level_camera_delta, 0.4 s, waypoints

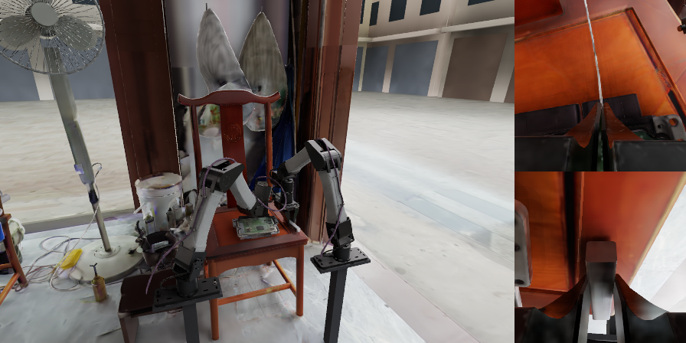R 149 652 1124, -1 100 -3, 90 2 44, 20. L 10 620 1173, 0 33 94, 100 1 -1, 1. Camera 1094, 0 34 94, 100 0 0

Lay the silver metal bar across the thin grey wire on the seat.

R510429515488517493489 L500500500500500500499
